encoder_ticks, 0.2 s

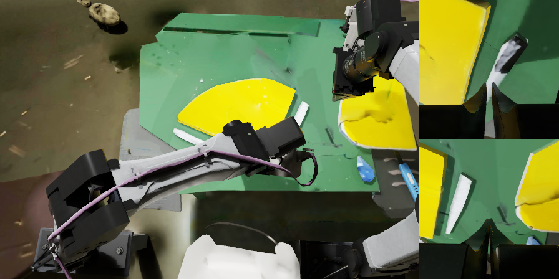R joints 5 106 85 -55 -1 8, 369 -265 103, 25 4 -97, -3 -100 -5, 0. L joints -62 121 92 -48 -8 34, 235 -43 41, 22 -12 -97, -97 8 -24, 6. Camera 66 -12 739, 28 5 -96, 4 -100 -4
2109,3255,3020,1427,2036,2138,0,1340,3429,3091,1501,1955,2435,6

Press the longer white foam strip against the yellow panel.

2147,3363,3113,1427,2006,2167,0,1340,3360,3022,1480,2000,2582,7
